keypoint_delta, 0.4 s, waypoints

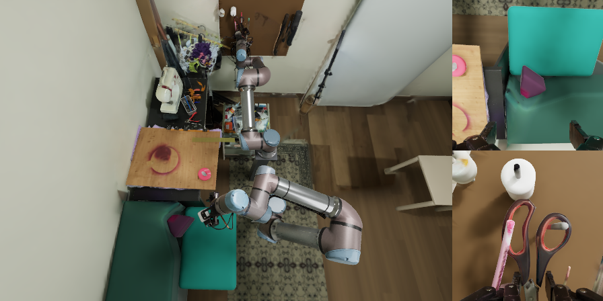R 124 1210 1583, 2 -1 100, 93 -37 -3, 32. L -88 1045 115, -44 90 -3, 0 -3 -100, 87. Camera 1450, 0 93 38, 100 0 0

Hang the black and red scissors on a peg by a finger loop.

R501501508528489500470512502 L500501500499499496499499505
